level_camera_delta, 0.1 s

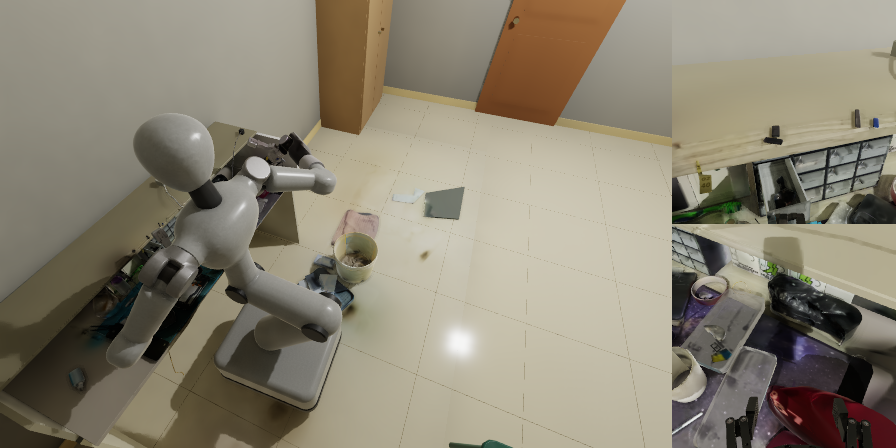R -433 1077 1293, -80 59 -10, -13 -1 99, 69. L -754 1129 830, -77 34 55, 58 1 81, 8. Camera 1236, 0 75 66, 100 0 0

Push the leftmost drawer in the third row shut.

L487501504500500500499
